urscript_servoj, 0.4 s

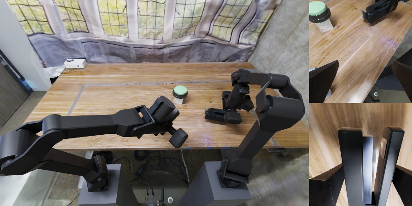R joints -17 97 66 -59 0 87, 281 -330 49, 0 1 -100, -97 23 0, 61. L joints -64 69 41 -15 -8 -7, 175 -47 125, 45 -59 -67, -80 -60 -1, 86. Camera -173 39 629, 69 -1 -72, -2 -100 0
servoj([-0.2886, 1.6908, 1.1482, -1.0295, -0.0087, 1.5161]) # right
rq_move(75) # right
servoj([-1.1120, 1.2023, 0.7164, -0.2610, -0.1399, -0.1243]) # left
rq_move(1) # left

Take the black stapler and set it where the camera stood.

servoj([0.0448, 1.6395, 1.2053, -1.1349, -0.0069, 1.4077]) # right
rq_move(89) # right
rq_move(0) # left
